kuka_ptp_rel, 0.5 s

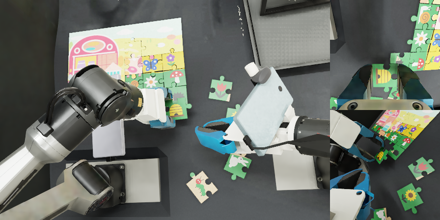R joints 66 38 -14 30 15 142, 86 5 104, 27 78 -56, 64 -58 -50, 0. L joints -45 69 -50 0 68 0, 152 84 57, 12 -13 -98, 99 -1 13, 45. Camera 1 0 703, 23 14 -96, -9 -98 -16

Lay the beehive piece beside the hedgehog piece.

R: PTP_REL {A1 5.13, A2 28.95, A3 -17.68, A4 -11.23, A5 4.94, A6 -2.37}
L: PTP_REL {A1 13.05, A2 -3.56, A3 3.68, A4 3.19, A5 -2.61, A6 12.37}
L: GRIP(39.6)
